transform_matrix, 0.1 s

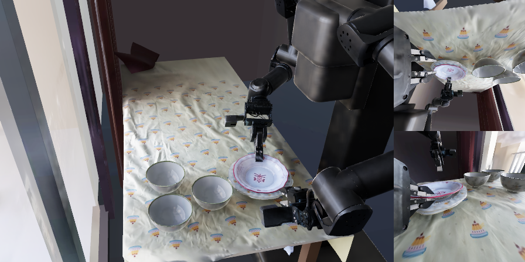R 205 82 51, 22 81 -54, -14 -52 -84, 6. L 222 336 106, 0 -85 -52, 0 -52 85, 26. Camera 624 1003 826, -17 -82 -55, -98 20 0
right matrix: 0.966 -0.140 0.217 0.205 -0.258 -0.521 0.814 0.082 -0.001 -0.842 -0.540 0.051; gripper: 0.006
left matrix: 1.000 -0.005 -0.004 0.222 -0.006 -0.524 -0.851 0.336 0.002 0.851 -0.524 0.106; gripper: 0.026

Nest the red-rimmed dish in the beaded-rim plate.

right matrix: 0.966 -0.141 0.216 0.205 -0.257 -0.529 0.809 0.084 0.000 -0.837 -0.547 0.053; gripper: 0.021
left matrix: 1.000 -0.005 -0.003 0.222 -0.005 -0.525 -0.851 0.336 0.002 0.851 -0.525 0.106; gripper: 0.028
